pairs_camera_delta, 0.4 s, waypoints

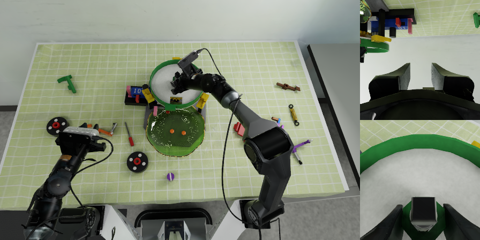R -10 -157 853, -52 -18 84, 72 -62 31, 38. L -289 25 690, 10 -65 75, -99 -13 2, 30. Camera 868, 3 -41 -91

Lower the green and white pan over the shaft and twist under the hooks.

R: position x=+1 y=-1 z=+0 rotation rx=+0.1 ry=-0.2 rz=+0.2 grip=+15 | L: position x=+0 y=+0 z=+0 rotation rx=-0.1 ry=+0.0 rz=+0.0 grip=+1
